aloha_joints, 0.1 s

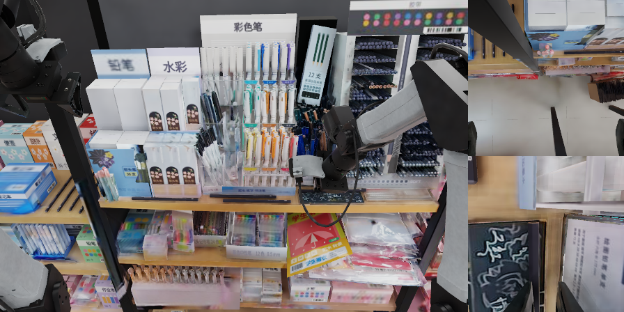R joints 16 110 62 -13 -6 -78, 416 -175 27, 44 23 -87, 89 3 45, 18. L joints 13 77 98 -85 5 12, 272 357 315, 44 1 -90, -1 -100 -1, 98. Camera -251 -6 570, 83 5 -56, 5 -100 -3
[0.226, 1.351, 1.705, -1.476, 0.089, 0.216, 1.00, 0.271, 1.928, 1.090, -0.231, -0.106, -1.355, 0.18]

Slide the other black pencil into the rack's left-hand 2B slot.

[0.226, 1.351, 1.705, -1.476, 0.089, 0.216, 1.00, 0.268, 1.935, 1.082, -0.221, -0.116, -1.354, 0.19]
